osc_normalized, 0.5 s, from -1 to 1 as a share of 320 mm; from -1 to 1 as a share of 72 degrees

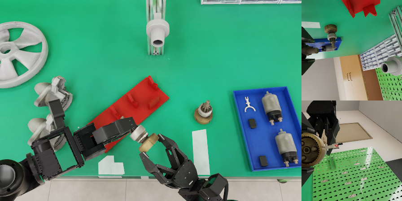R 391 21 164, 61 70 38, 79 -59 -16, 61. L 440 81 188, 53 -82 -23, -8 -32 94, 28. Camera 155 3 885, 46 3 -89, 2 -100 -2

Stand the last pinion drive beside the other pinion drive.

[-0.001, 0.001, 0.001, 0.000, 0.000, 0.000, -0.37, 0.002, 0.002, 0.000, 0.002, 0.001, -0.001, 1.00]
